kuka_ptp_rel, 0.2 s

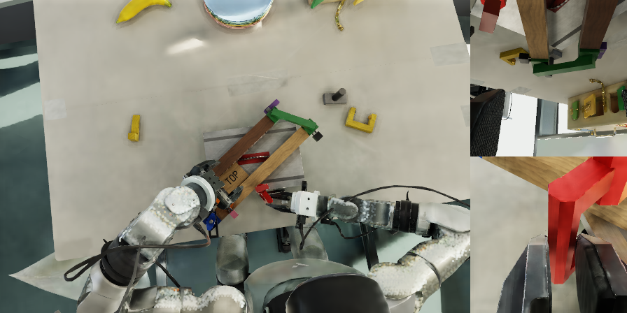R joints -52 -70 87 -33 51 -8 1, 181 15 81, 22 91 -35, 97 -24 0, 13. L joints -86 94 -41 -24 71 -74 14, 236 111 221, 35 -54 -77, 81 59 -5, 60. Camera 176 101 833, 16 -2 -99, -10 -99 0

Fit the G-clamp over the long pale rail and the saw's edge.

R: PTP_REL {A1 -0.22, A2 1.03, A3 -0.01, A4 0.12, A5 0.06, A6 0.68, A7 -0.67}
R: GRIP(0.0)
L: GRIP(61.1)
